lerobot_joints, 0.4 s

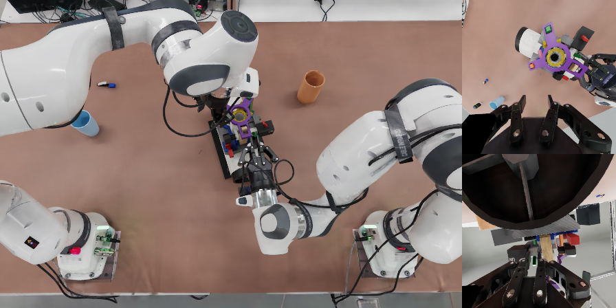R joints 39 29 50 -140 -109 73 -16, 270 -59 222, 99 14 1, -14 98 15, 17. L joints -36 5 -28 -104 11 97 -20, 291 81 340, 5 23 -97, -71 -68 -20, 52. Camera -87 14 1038, 35 0 -94, -1 -100 0
{"right_j1.pos": 39.3, "right_j2.pos": 28.7, "right_j3.pos": 50.2, "right_j4.pos": -140.0, "right_j5.pos": -109.3, "right_j6.pos": 72.5, "right_j7.pos": -15.8, "right_grip.pos": 20, "left_j1.pos": -35.6, "left_j2.pos": 5.2, "left_j3.pos": -27.9, "left_j4.pos": -103.5, "left_j5.pos": 10.9, "left_j6.pos": 97.3, "left_j7.pos": -19.6, "left_grip.pos": 61}

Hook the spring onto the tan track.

{"right_j1.pos": 40.0, "right_j2.pos": 26.9, "right_j3.pos": 54.7, "right_j4.pos": -141.9, "right_j5.pos": -102.3, "right_j6.pos": 69.4, "right_j7.pos": -16.5, "right_grip.pos": 20, "left_j1.pos": -34.2, "left_j2.pos": 0.7, "left_j3.pos": -25.0, "left_j4.pos": -110.4, "left_j5.pos": 17.2, "left_j6.pos": 101.3, "left_j7.pos": -34.6, "left_grip.pos": 61}
